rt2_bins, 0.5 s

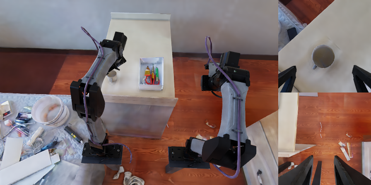R 275 -279 463, 48 -1 -88, -1 -100 1, 32. L 407 208 426, 39 32 -87, 70 -71 5, 85. Camera -163 28 1071, 53 2 -85, 4 -100 0

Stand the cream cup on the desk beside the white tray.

0 128 128 128 128 128 128 163 126 128 131 129 128 128 10
